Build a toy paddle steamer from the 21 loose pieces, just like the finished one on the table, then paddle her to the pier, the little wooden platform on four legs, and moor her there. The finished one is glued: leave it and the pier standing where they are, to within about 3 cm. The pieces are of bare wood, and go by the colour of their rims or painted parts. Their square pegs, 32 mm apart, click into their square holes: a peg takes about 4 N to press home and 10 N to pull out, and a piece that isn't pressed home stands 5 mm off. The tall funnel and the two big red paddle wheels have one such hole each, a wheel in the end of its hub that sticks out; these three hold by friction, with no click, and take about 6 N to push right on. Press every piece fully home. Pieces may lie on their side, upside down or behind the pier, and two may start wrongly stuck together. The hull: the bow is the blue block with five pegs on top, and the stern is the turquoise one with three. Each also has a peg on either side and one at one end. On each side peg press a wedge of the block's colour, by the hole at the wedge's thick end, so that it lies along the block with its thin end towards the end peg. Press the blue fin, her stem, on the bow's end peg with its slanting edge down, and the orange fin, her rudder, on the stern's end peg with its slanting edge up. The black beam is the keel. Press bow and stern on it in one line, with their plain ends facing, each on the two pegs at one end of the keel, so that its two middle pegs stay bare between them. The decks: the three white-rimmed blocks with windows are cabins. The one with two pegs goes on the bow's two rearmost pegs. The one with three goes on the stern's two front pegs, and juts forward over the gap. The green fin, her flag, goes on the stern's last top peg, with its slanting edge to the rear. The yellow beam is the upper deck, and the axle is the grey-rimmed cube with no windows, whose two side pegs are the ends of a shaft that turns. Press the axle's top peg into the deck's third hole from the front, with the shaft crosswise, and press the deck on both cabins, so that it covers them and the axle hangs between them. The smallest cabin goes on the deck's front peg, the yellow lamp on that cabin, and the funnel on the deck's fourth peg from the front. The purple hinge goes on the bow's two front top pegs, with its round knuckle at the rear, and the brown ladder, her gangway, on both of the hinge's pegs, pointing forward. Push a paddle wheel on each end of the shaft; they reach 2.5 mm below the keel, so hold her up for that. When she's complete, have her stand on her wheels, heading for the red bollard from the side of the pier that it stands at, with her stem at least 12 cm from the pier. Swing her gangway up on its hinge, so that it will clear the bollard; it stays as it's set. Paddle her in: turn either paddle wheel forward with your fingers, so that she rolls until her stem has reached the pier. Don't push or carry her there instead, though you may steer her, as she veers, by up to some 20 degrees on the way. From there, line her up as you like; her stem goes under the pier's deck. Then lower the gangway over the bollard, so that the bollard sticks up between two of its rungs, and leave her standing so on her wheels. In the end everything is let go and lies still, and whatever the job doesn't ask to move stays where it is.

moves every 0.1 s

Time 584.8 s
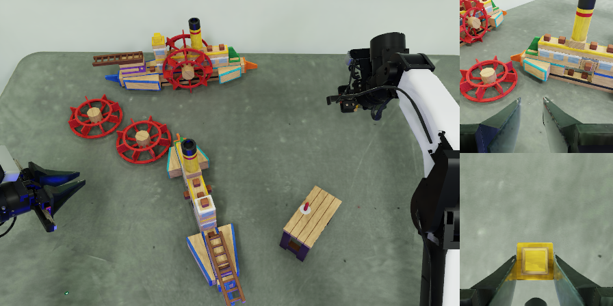C553 R574657395491587548599502515031 L437642337571540558563499423019

R469495486498499499490
R469495485
R469494485499499499490
R470493485
R470493485499499499490
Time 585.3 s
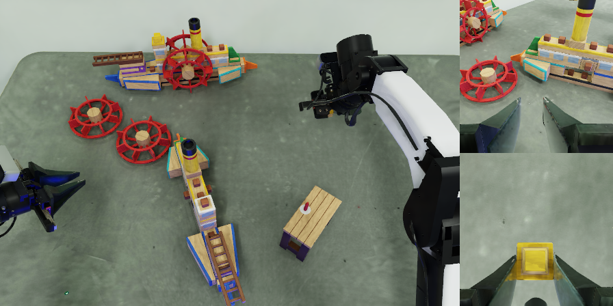C553 R558654388490588546598502518031 L437642337571540558563499423019

R471493485
R471493483499499498490
R471493481
R471493481
R472493480499500499490
